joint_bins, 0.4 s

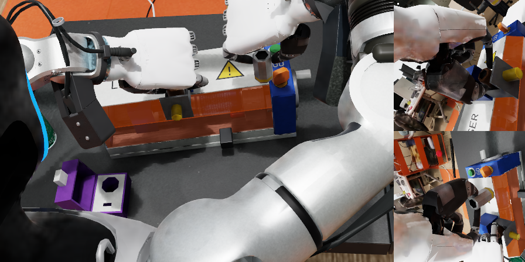R joints -88 -65 55 39 -81 -79 -35, 348 -150 222, 32 0 -95, -2 100 -1, 24, tips 10 84 183, 0 124 182, -11 83 117, -28 85 117, -46 87 119. L joints -69 40 -54 5 50 -27 -31, 360 -18 151, 40 6 -92, -16 99 -1, 32, tips 6 -79 184, -4 -128 181, -16 -83 118, -33 -83 117, -51 -87 118. Camera -117 -199 740, 55 19 -81, 11 -98 -16

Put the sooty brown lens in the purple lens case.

128 128 128 128 128 128 128 0 128 128 128 128 128 128 128 128 128 128 128 128 128 128 128 128 128 128 128 128 129 127 0 128 125 127 128 132 127 128 128 128 128 128 128 128 128 128
